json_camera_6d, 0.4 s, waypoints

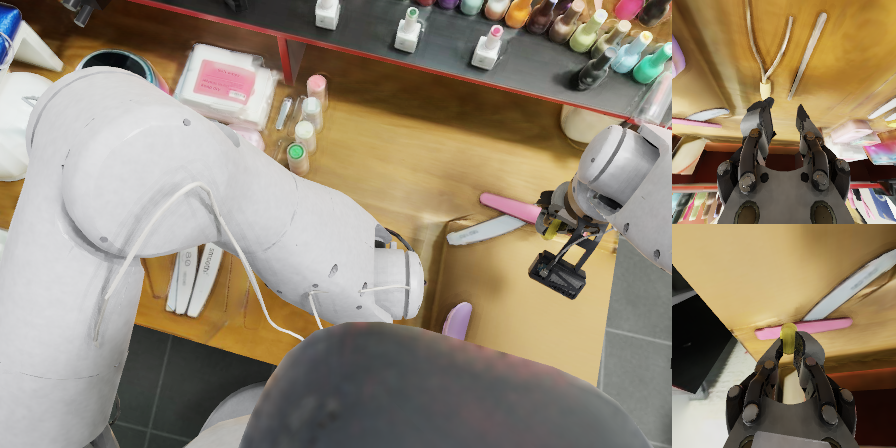R 333 0 889, 0 25 97, -87 -47 12, 14. L 39 81 866, 1 8 100, -100 -3 2, 28. Camera 931, 0 -24 -97
{"right": {"position": [0.333, 0.000, 0.889], "rotation": [-0.490, 0.845, -0.215, -0.872, -0.475, 0.122], "gripper": 0.014}, "left": {"position": [0.039, 0.081, 0.866], "rotation": [-0.026, 0.997, -0.078, -1.000, -0.025, 0.015], "gripper": 0.028}}

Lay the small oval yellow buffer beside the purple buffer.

{"right": {"position": [0.278, 0.089, 0.858], "rotation": [-0.380, 0.887, -0.264, -0.925, -0.368, 0.095], "gripper": 0.000}, "left": {"position": [-0.088, 0.059, 0.864], "rotation": [0.395, 0.912, -0.107, -0.918, 0.386, -0.093], "gripper": 0.027}}
